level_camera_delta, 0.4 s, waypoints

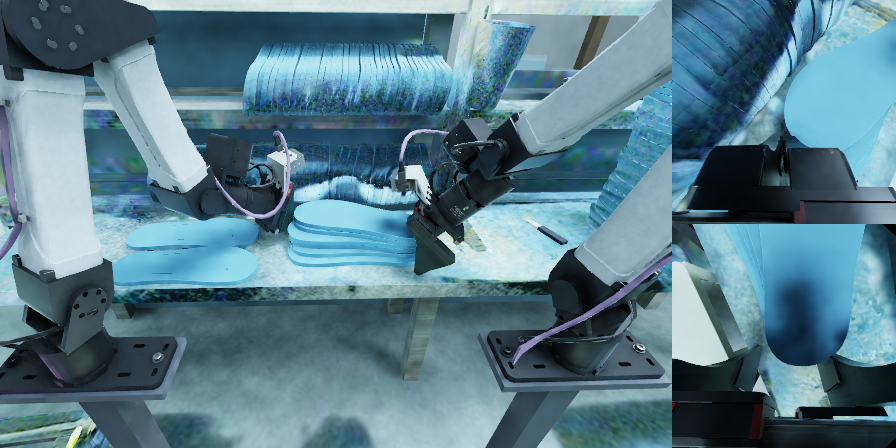R 161 388 487, -61 78 18, 29 1 96, 86. L -77 388 581, 70 44 57, 63 0 -78, 0. Camera 407, 1 56 83, 100 -1 0

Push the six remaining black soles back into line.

R493502504502503498499 L501503485500501497500
